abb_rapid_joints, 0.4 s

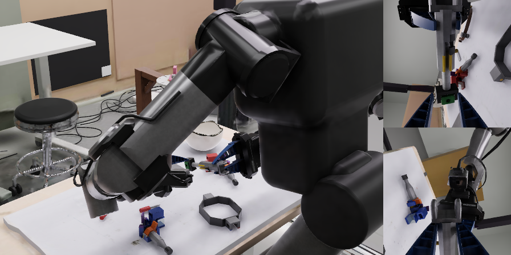R joints -3 -41 37 -91 45 -52 -107, 230 -1 151, 13 99 -10, 26 7 96, 22. L joints -29 41 -50 -65 -32 -65 108, 312 37 135, -2 -99 -16, -27 16 -95, 30. Camera -554 884 768, 65 -65 -40, -71 -70 0
T_ROB_R: MoveAbsJ [-2.6,-41.3,36.7,-90.9,44.9,-52.0,-106.6], vmax, fine, tool0;
T_ROB_R: g_MoveTo 22.0;
T_ROB_L: MoveAbsJ [-28.9,41.3,-49.8,-64.9,-31.8,-64.7,107.8], vmax, fine, tool0;
T_ROB_L: g_MoveTo 29.8;

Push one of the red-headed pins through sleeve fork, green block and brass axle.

T_ROB_R: MoveAbsJ [-2.1,-41.8,36.6,-92.5,44.6,-50.2,-104.4], vmax, fine, tool0;
T_ROB_R: g_MoveTo 0.0;
T_ROB_L: MoveAbsJ [-28.4,44.0,-49.6,-65.1,-31.0,-65.3,104.9], vmax, fine, tool0;
T_ROB_L: g_MoveTo 30.2;
